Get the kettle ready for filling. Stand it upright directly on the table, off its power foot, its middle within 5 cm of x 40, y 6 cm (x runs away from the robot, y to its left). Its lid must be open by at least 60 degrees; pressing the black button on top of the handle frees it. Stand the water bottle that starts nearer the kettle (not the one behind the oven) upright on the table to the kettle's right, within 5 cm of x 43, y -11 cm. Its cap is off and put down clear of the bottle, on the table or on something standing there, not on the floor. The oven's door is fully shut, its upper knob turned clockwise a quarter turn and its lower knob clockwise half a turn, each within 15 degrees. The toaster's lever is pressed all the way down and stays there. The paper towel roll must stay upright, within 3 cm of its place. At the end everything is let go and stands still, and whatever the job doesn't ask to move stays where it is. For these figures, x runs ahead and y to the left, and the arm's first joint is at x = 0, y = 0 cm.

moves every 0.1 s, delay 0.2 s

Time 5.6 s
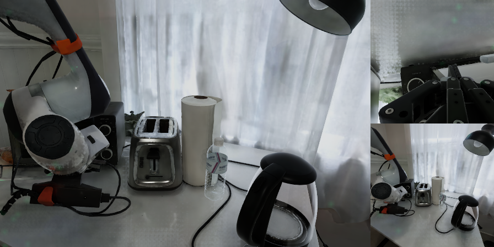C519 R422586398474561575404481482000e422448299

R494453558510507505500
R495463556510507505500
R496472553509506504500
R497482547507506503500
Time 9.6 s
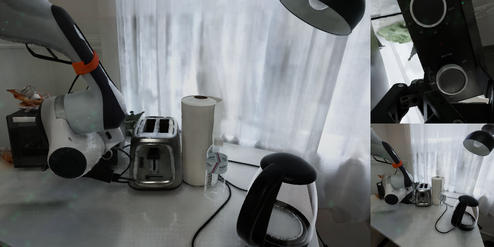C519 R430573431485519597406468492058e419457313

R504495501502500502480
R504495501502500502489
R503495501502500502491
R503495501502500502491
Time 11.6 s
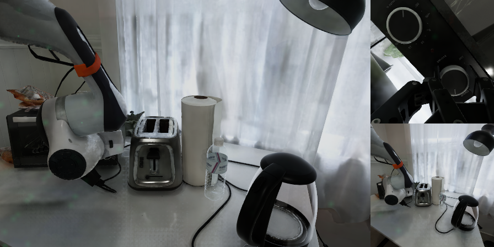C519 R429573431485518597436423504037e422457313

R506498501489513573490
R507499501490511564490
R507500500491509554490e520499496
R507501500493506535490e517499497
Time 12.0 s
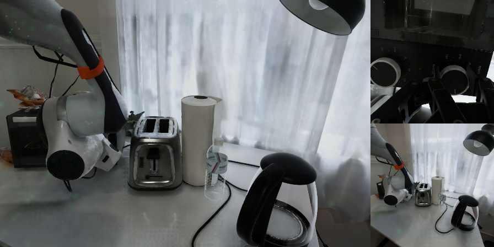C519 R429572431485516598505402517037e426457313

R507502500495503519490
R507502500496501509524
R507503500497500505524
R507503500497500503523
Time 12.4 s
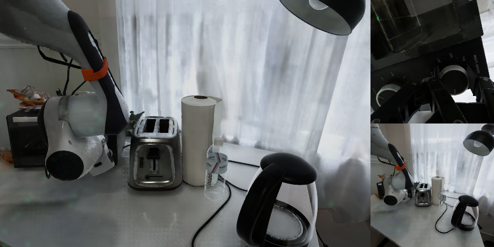C519 R429571431486515598532407519038e429457312

R505502500498499502515
R502502499498499502506
hold
hold
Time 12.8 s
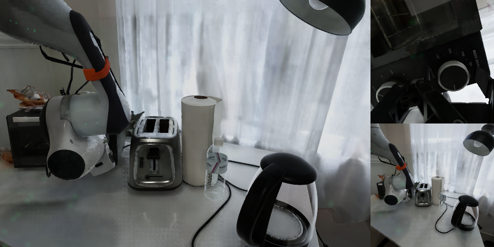C519 R430571431487516598534408520061e429457312

hold
hold
hold
hold
hold
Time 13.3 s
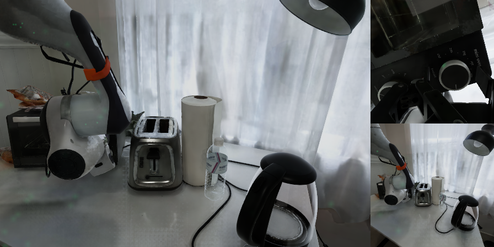C519 R431572431486517598535409521061e430457312

hold
hold
hold
hold
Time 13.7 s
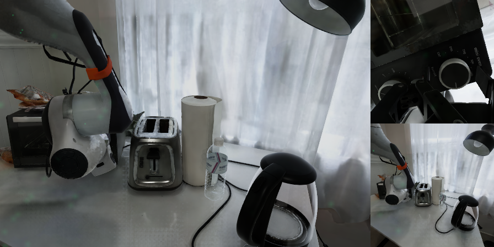C519 R431572431485518597535409522061e430457312

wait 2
R501498496
R502497492
R503495480
R505493469
R505497463500500497500
R505499461501500495500
R503514469501499488500
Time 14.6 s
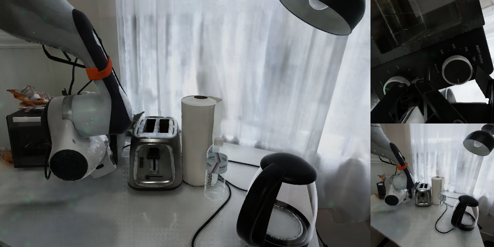C519 R432573426485520597534409524061e431456311

R501528478502499483500
R500540486502499479500
R500549492502499477500e505526531
R500545503502500480500e506528532
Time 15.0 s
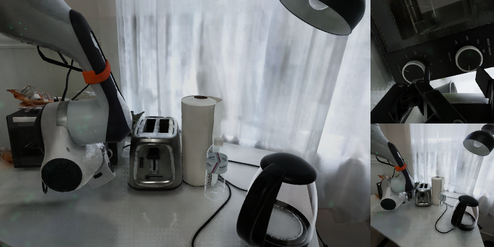C519 R432579420486523596522406526061e431456311

R500537513502501485500
R501524525502502490500
R502515531503502494500
R503510529503502496500
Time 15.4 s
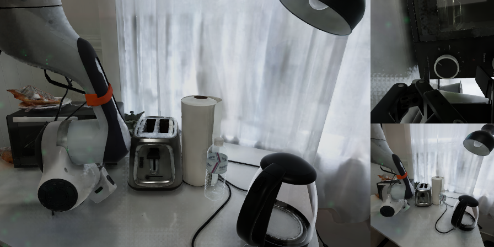C519 R431591420487526596507404527061e432462318

R503509524502503497500e508515512
R503508515501503497500e508511508
R504507509500503497500
R506505504500503497468
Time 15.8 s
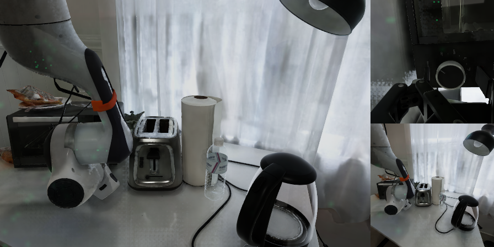C519 R430593428487524596507403525061e433466322

R505504502500503497468
R504504501500502497470
R503504501500502497480
R504503501500502497490
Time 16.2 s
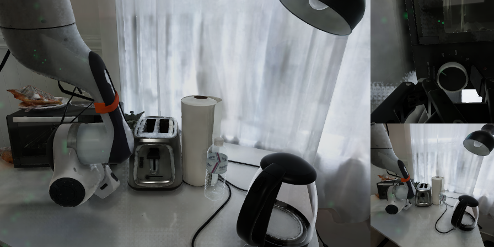C519 R430594428488524596506403525038e434467322

R504502502501502497491
R504502502501502497491
R504502502501502497491
R504502502501502497490
R504502502501502497490
R504502502501502497490
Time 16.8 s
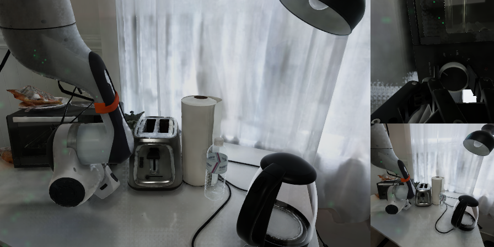C519 R430594428488525596506404525038e435467322

R504502502501502497490
R504502502501502497490
R504502502501502497490
R504502502501502497490
R504502502501502497490
R504502502499506509490e514503499
R504502502498509522490e520504498
R504502502495514542490
R504502501494517557490
R504503501493519567490
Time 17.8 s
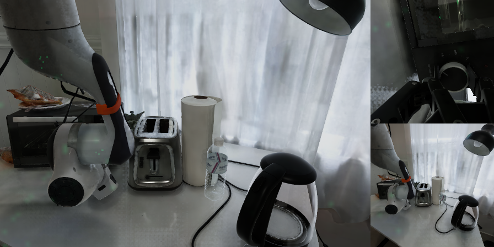C519 R430593428489525596526407527038e439468321

R504503501493520571490
R503503501493520573490
R503504501492520574490e541514492
R503504501493517565490e540515492
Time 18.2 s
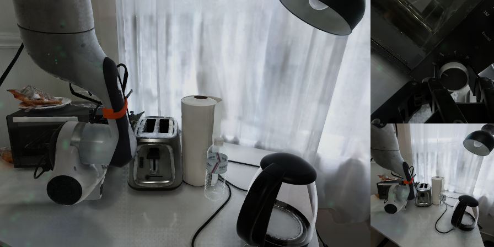C519 R431593428489525596584450522038e447469319

R502504501495515555490
R502505501497511536490
R501505501498507521490
R501505502499504510522
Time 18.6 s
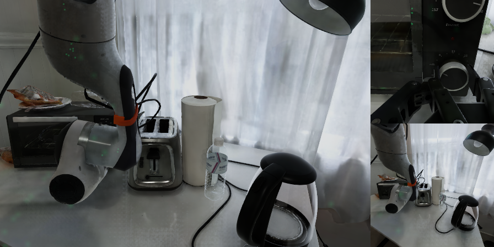C519 R431593428489525596599509510037e456471316

R501505502499503505522
R501505502500502503522
R500505501500502502513
R500505500
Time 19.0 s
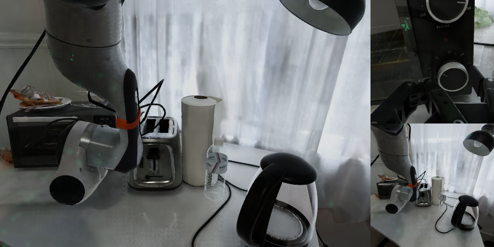C519 R431593429489524596599514508057e458472316

R500504500
R500503500
R500503500
R500503500
R501502500
R501502500
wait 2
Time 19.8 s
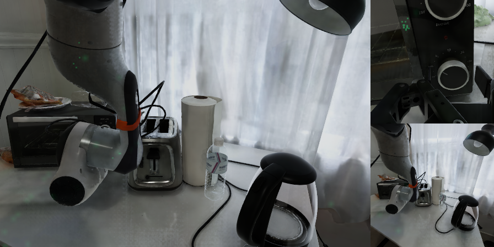C519 R431594429489525596599515508059e458473317

hold
R501501501501498488500
R501500501503495476500
R500500501505490455500e484495506
R499500500507486440500e475492508
R499498500508483430500
R499495500508481426500
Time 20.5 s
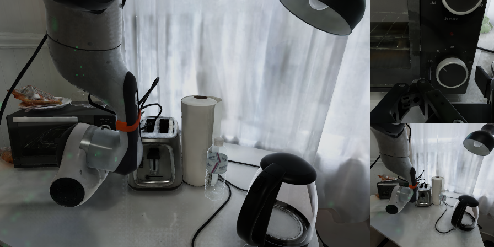C519 R432595429490525596597481515059e456473318

R499492500508481424500
R499489500509481423500
R499488500508483433500
R499489499507486443500
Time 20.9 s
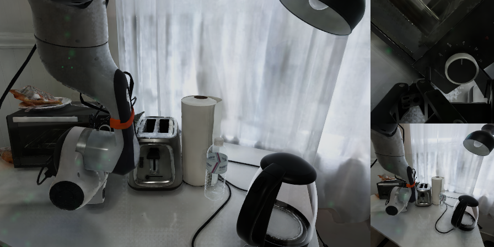C519 R431597429490525596553420527059e449472321

R500490497505491462500e486491497
R501490497503495477500e493492496
R503491496502498488500
R503492496502499493500
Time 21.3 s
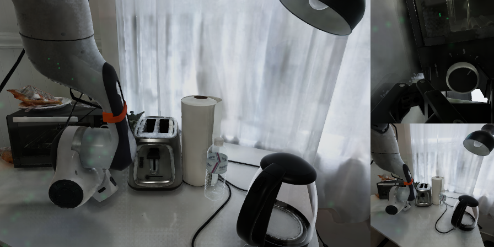C519 R431596430490525596511404526059e443470322

R503492496501499495500
R503492496501500496500
R502492496501500496500
R502492496501500496500
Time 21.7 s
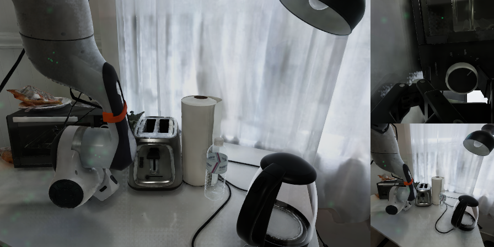C519 R431596430490525596508404526059e443470322

R502492496501500496500
R502492496501500496500
R502492496501500496500
R502492495
R501493495
R501494495
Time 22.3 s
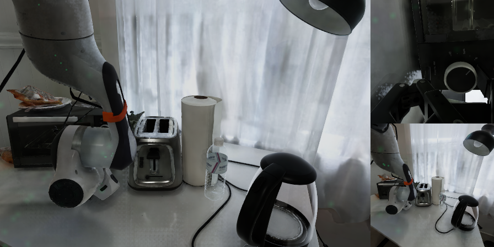C519 R431596430490525596506404525059e443470322

R501495494
R501495494
R501495494
R501495494
R501495494
R501495495
R501495496
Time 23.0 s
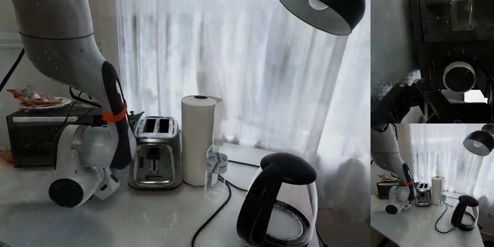C519 R431595429490525596505403526059e443470322

R500497498
hold
hold
hold
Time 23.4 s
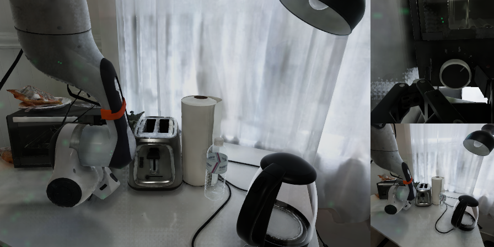C519 R431594428491525596504403525059e442468321

hold
R499501501500499500469
R499501501500499500469
R499501501500499500473
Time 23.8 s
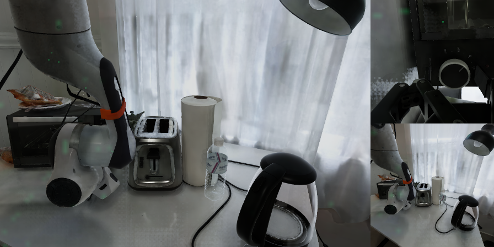C519 R431594428491525596504403525056e442468321

R499501501500499500482
R498502501500499501491
R498502501500499501491
R498502501500499501491
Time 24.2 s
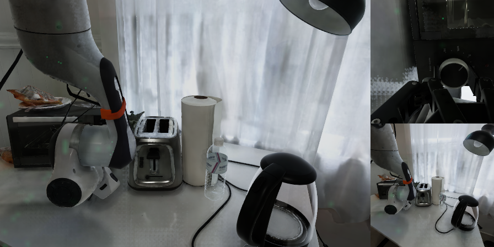C519 R432594428491524597504403525038e443468321

R498502501
R498502501
R498502501
R498502501
R498502501
R498502501
R498502501
R498502501
R498502501499502512490e513504498
R498502501498505524490e519505497
R498502501496510543490
R498502501494513556490
R498501501493515565490
R499501501493516569490
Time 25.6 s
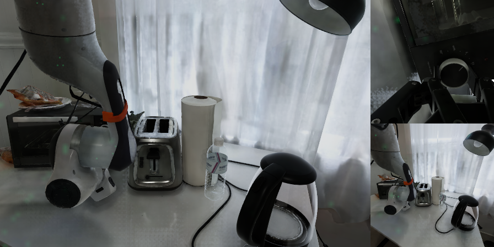C519 R432594428492524597538411525038e447469320

R499501502493516571490
R499501502493517572490e547518485
R500500503493514564490e545519485
R500500503494512555490
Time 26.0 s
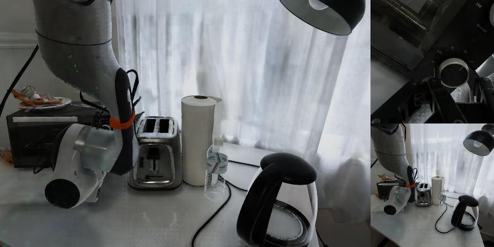C519 R431594428491524597589458519037e456472317

R500500503496508536490
R501500503498505522490
R501500504498503512522
R501500504499502508522
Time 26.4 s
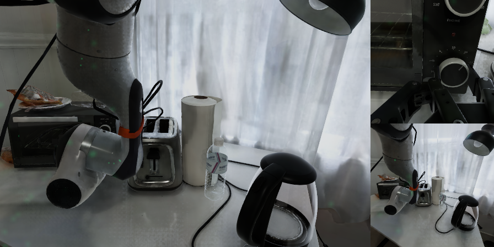C519 R431594428490524597599499510037e464475315

R501500504499501505522
R501500504499501504513
R502499504499501504500
R502498504499501504500
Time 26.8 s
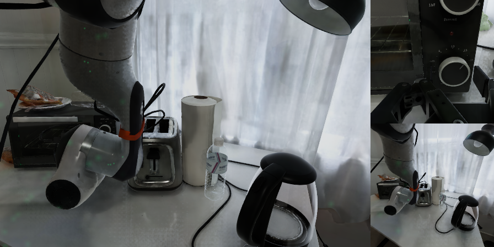C519 R431594428490524597600502510060e464476314

R502498504499501504500
R502498504499501503500
R503498504499501503500
R503498504499501503500
R503498504499501503500
R503498504499501503500
R503498504499501503500
R503499504
R502500504
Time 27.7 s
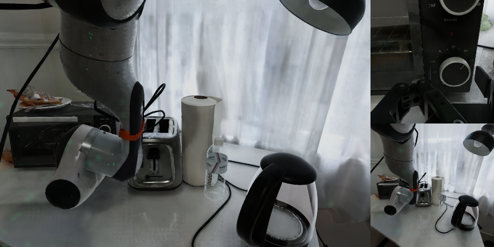C519 R431594428490524597600503509059e465476314

R501501504
R500502503
R499502502
R499501502
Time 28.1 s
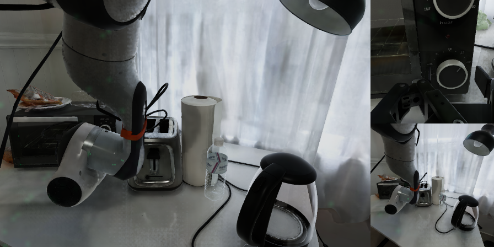C519 R432593428491525596600505508059e466476314

R499501502
R500500502
R500501502
hold
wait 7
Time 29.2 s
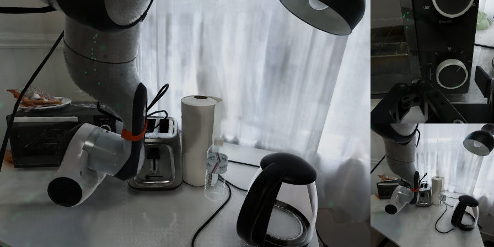C519 R432594429491525596600505508059e466476313

hold
R499498494
R500496488
R502492472
R505486455
R514474439497499498484
R523461429495499497484
R529452423493499496472
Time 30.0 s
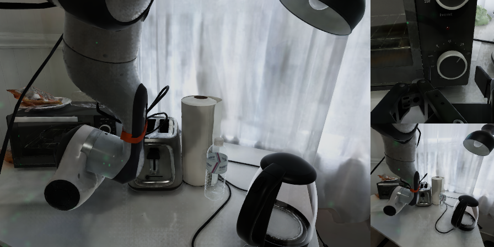C519 R432594422490527596599506508056e466472309

R531448419491499494482
R533448420490499493470
R534450421490499493477
R542455434492499494479
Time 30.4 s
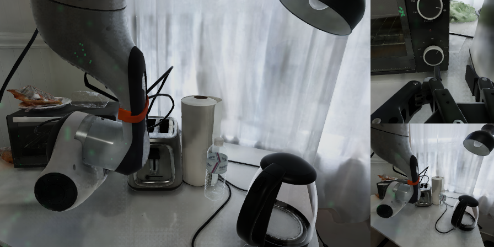C519 R442583404491534594600505508026e458457295

R551461446493499494488
R562468464495500495488
R569474479497501497494
R562483492499501499495
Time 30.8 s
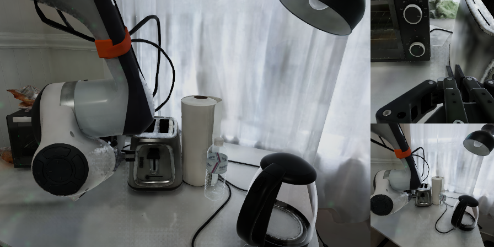C519 R456572390491541591600501510005e440444283

R553490502
R537497510
R526502515
R515504514
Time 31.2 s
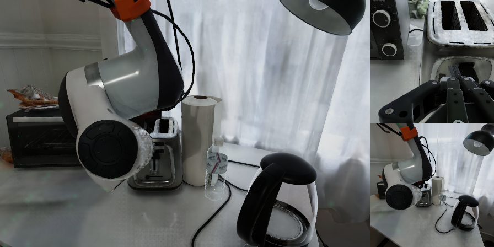C519 R474566389493543590600498508000e438443280

R510505512
R506505507
R503504503
R501503500
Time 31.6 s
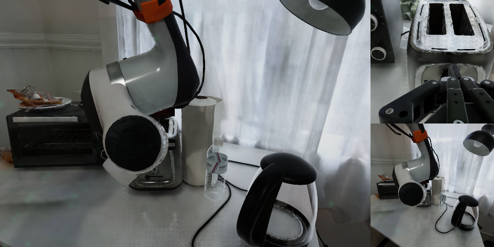C519 R478567393493542590600500508000e444444280

R501502499
hold
hold
hold
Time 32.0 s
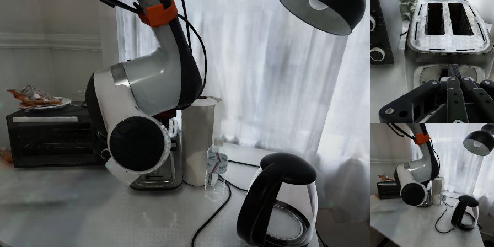C519 R479567393493542590600500508000e445445281

R500501499
hold
hold
hold
hold
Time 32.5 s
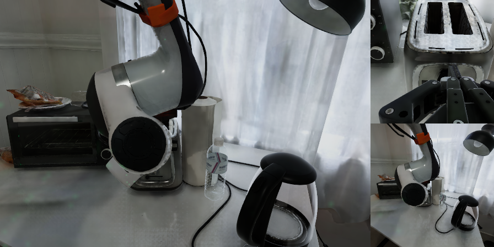C519 R479568393492543590600500509000e446445281

R499504501
R498507502
R498515504
R498522505
R498529505
R499534506
R500535506
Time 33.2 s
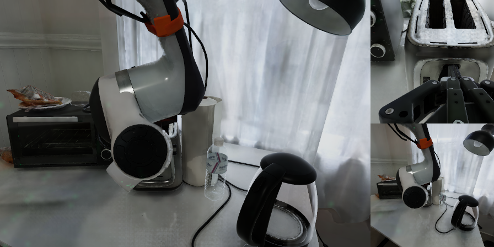C519 R478572393491543590600501510000e451447282

R501534506
R501532505
R501530505
R501525504
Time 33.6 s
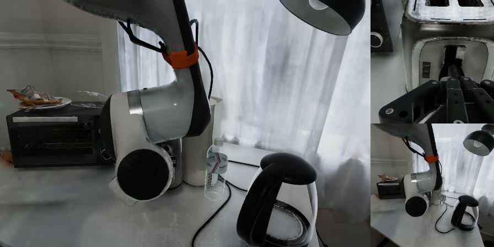C519 R478581393490543590599501510000e459452284

R501522504
R501514504
R501510503
R500510503
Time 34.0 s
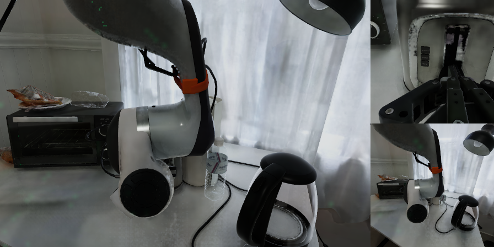C519 R478586393490542590599501510000e465456286

R500510503
R500510503
R500510503
R500510503
R500510503
R500510503
R500510503
R501503500
R501496497
R505478489500502499514
R508461480500502499512
R512441468500501499538
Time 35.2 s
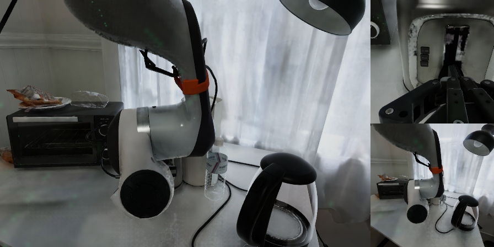C519 R478586393490542590599501510002e463454285

R512425459500501499529
R509422455499500498540
R504426453499500498540
R497443460499500498540
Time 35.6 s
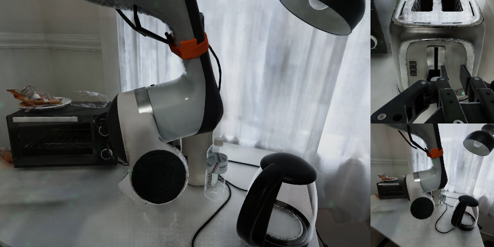C519 R487567386491541591600501509035e447446279

R493459467499500499530
R490477476500500500521
R490488484500500500513
R491495489
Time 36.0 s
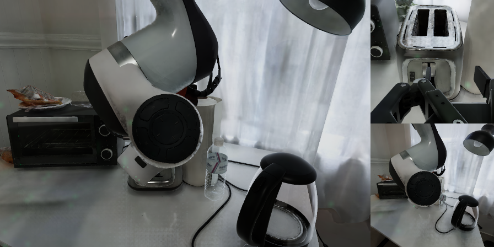C519 R488556379492543590600500509066e431440275

R493497492
R493497493
R493497494
R494497494
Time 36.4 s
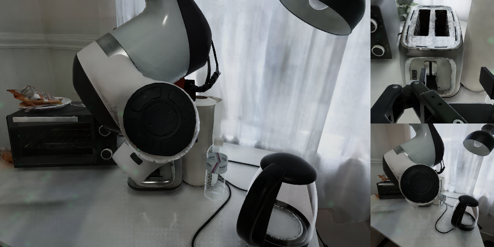C519 R487555378492544590600500509070e426440275

R494496494
R494496494
R494496494
R494496494
R494496494
R495497494
R497497495
R498498497
R499498499
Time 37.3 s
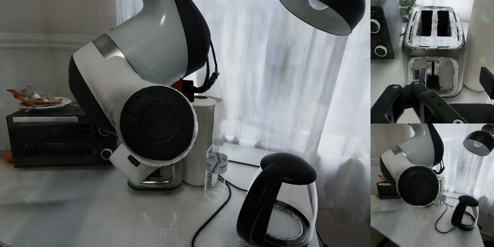C519 R486555377492543590600500509070e425440274

hold
hold
hold
hold
